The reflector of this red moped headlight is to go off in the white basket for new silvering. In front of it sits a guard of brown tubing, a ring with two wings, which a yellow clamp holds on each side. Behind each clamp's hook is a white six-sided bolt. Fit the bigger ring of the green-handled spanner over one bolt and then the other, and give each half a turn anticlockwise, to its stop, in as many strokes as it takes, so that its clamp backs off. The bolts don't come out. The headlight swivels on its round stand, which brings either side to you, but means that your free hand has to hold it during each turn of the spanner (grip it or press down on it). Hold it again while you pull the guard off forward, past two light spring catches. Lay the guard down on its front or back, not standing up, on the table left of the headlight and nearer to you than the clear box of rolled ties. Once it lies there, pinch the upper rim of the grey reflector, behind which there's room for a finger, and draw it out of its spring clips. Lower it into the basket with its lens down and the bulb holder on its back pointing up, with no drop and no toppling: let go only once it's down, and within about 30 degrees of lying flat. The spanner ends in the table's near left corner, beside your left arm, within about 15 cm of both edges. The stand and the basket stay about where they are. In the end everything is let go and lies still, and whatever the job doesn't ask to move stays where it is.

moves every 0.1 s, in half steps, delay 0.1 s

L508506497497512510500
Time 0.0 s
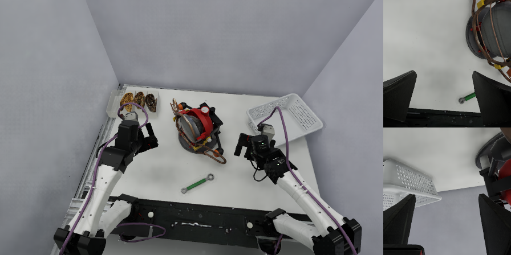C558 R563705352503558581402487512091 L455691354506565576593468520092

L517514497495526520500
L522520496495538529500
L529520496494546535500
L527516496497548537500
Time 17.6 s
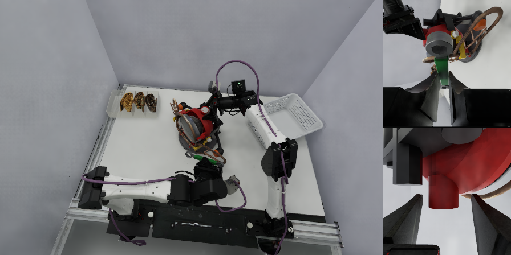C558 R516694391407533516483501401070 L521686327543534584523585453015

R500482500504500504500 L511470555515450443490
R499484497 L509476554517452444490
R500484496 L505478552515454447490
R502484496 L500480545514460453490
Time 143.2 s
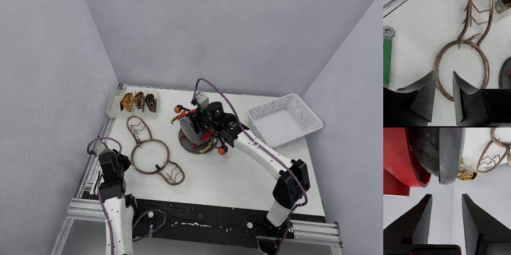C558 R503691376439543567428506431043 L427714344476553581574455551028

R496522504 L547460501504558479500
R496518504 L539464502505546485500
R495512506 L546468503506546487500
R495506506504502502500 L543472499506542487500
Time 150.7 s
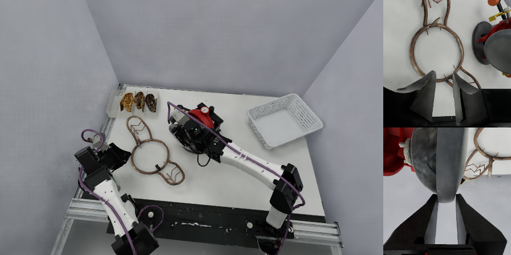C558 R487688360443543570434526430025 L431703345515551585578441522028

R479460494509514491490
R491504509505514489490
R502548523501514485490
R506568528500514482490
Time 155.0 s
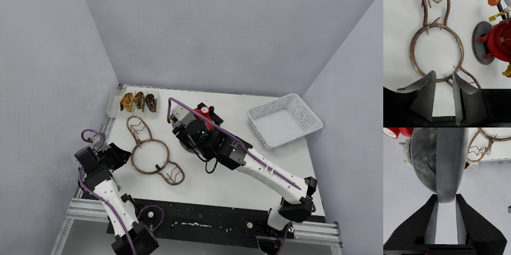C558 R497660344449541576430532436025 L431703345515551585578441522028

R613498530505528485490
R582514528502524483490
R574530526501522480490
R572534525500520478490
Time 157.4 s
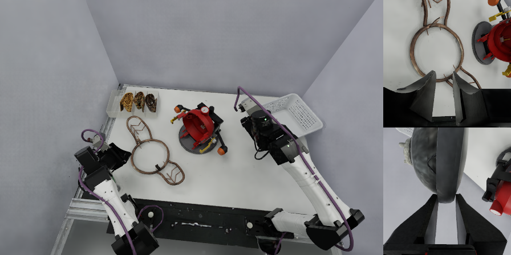C558 R568670358505550586423556471025 L431703345515551584578441522028

R574526566492520476490
R557528560490516479490
R547532566489512481490
R545528572490508484490
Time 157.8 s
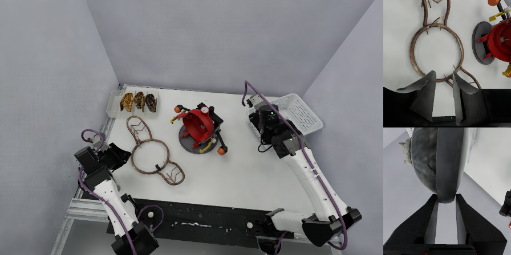C558 R578672364516552584424561477025 L431703345515551584578441522028

R557522582494512486490
R549514572496510487490
R546514572496508487490
R546514574497506487490
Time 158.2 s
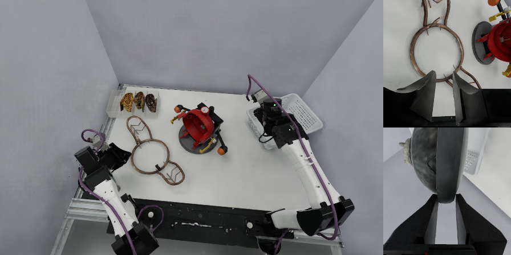C558 R587675371523553581425563480025 L431703345515551584578441522028

R559516583497508487490
R549518572497508487490
R550522570497506487490
R552522571497504487490
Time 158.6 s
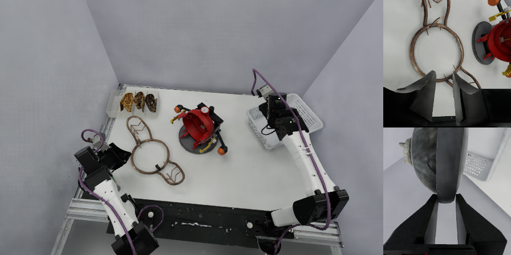C558 R595678378528554580426565482025 L431703345515551584578441522028

R564522581499506488490
R554518572498506490490
R554520572499504488490
R555520570499502488490
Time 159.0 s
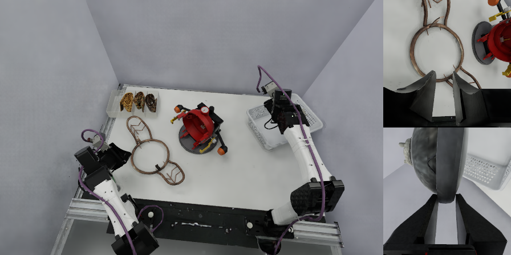C558 R604681385532554578427567484025 L431703345515551584578441522028

R566522578502504487490
R555518568501504489490
R556522571502504487490
R555522572504502488490
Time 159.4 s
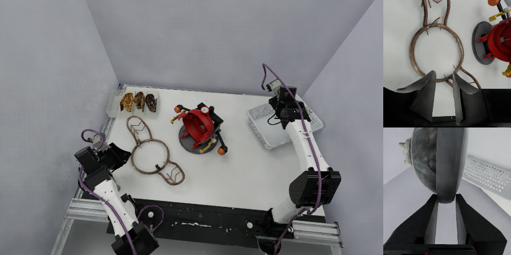C558 R613684391536553577429568486025 L431703345515551584578441522028

R566522582506502487490
R558516572506502487490
R550520579510498485490
R540522589514496480490
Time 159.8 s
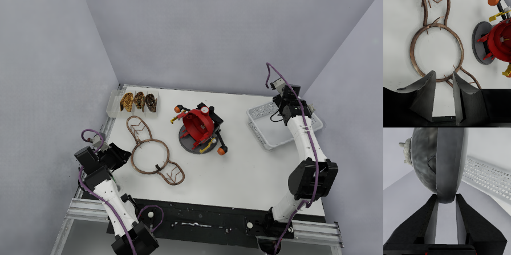C558 R621688398539551576430571488025 L431704345515551584578441522028

R532518592517494479490
R529546581513496479490
R526570564508496479490
R521566547504498482490
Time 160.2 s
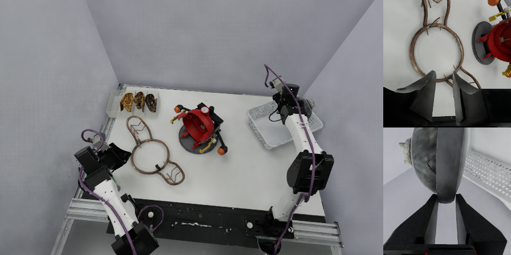C558 R624692408540543581436576491025 L431704345515551584578441522028

R518586531501500485490
R520596523499504484490
R518582518500504487490
R517588511499506484490
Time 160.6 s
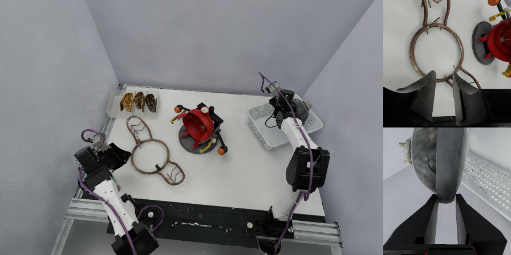C558 R625703409539543581439578489025 L431704345515551584578441522028

R516590504502508483490
R515574501504508484490
R511572505503508481490
R507564513503508477490
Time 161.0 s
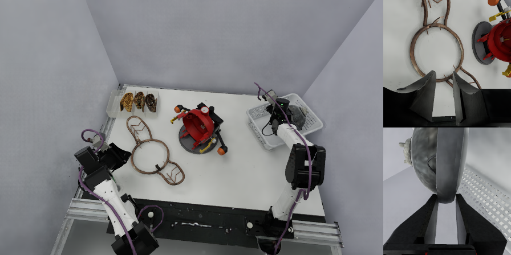C558 R626714407541542581441580488025 L431704345515551584578441522028

R505562516506506474490
R504564513504508473490
R501554512502506479490
R497544510502506479490
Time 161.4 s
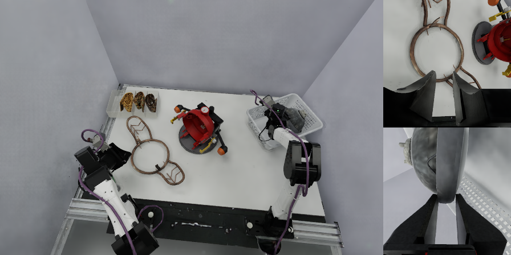C558 R627721408545538581447584491025 L431704345515551584578441522028

R497536510503506481490
R501528507503506481490
R500536504500506482490
R499542502499506484490
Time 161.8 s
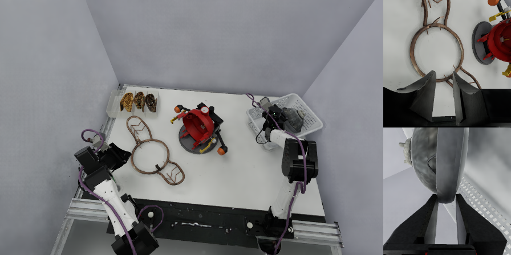C558 R627723409547532582451587493025 L431704345515551584578441522028

R500546500496506485490
R497548501496506485490
R497548501496504485490
R496548500496504485490
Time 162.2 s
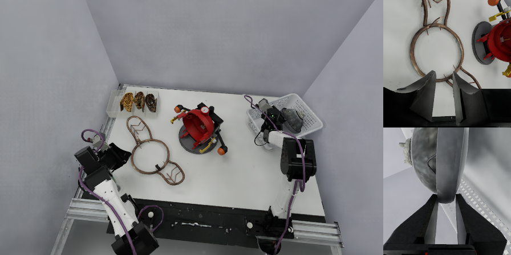C558 R627725410548531582454589494025 L431704345515551584578441522028

R496542500496504487490
R498536499496506489490
R498534499496506491490
R499532497496506491490
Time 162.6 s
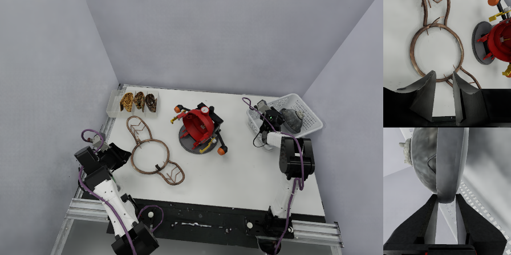C558 R627726410549529582456590494025 L431704345515551584578441522028

R499534497496504491490
R497534496495504493490
R497532496495504493490
R498524495495502497490
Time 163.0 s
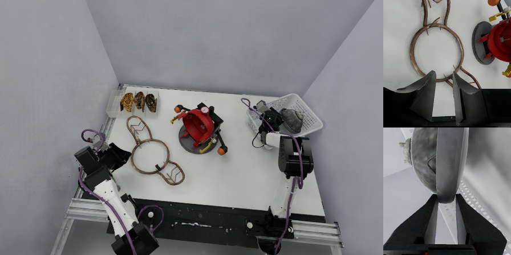C558 R627728410551527582459591495025 L431704345515551584578441522028

R500522496494502499490
R503518495495500502490
R503518495495500502490
R503518495494500504490
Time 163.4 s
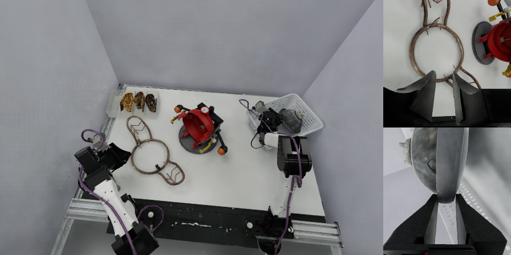C558 R626728410552526581460592496025 L431704345515551584578441522028

R498518495494500504490
R498516495494500504490
R497516496494500504490
R498516495495500502490
R498516495495500502490
R498516495495500502490
R500516496495500502490
R500516496495500502490
R500514496495500502490
R497514496
R499512497
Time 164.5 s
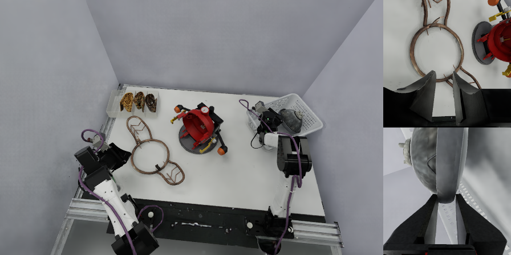C558 R626728410552527581460592495025 L431704345515551584578441522028

R499512497
R499512497
R501508498
R503504499
R503502499
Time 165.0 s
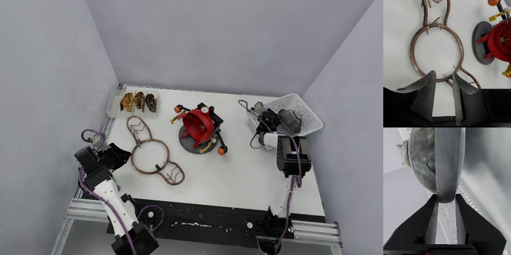C558 R625730410551529581460591493024 L431704345515551584578441522028

R504502500
R504500500
R504500500
R504498500
R504496500
R504496500
R504496500
R503496499
R503496499502500501514
R503496499502500501505
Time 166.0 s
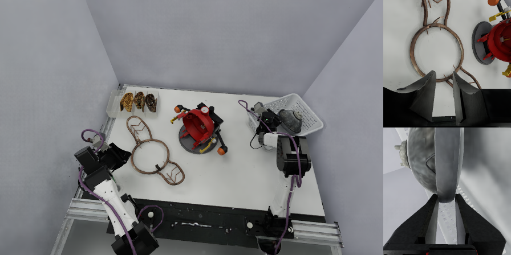C558 R625730410551529581460591493023 L431704345515551584578441522028

R503496499
R502486505504498497495
R499480511504498496500
R496478512504498496500
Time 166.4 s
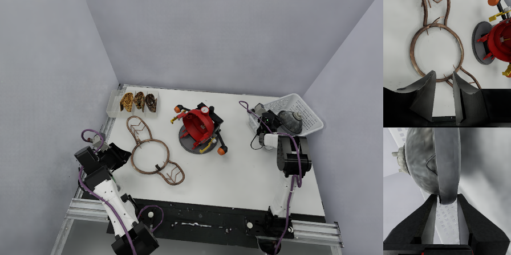C558 R626733408552531580458590492029 L431704345515551584578441522028

R497480510504498496500
R497480510506498496510
R499482511505498498511
R499482511505498498521
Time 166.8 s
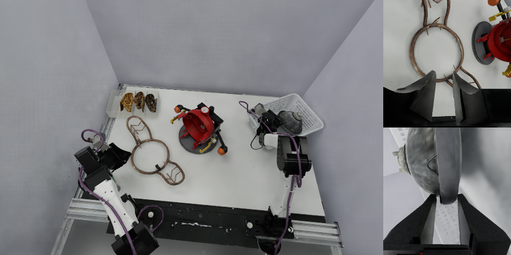C558 R626732408552531580459591491038 L431704345515551584578441522028

R500484509505498498514
R500484509507498499524
R500486509506498501516
R491482509506498501511
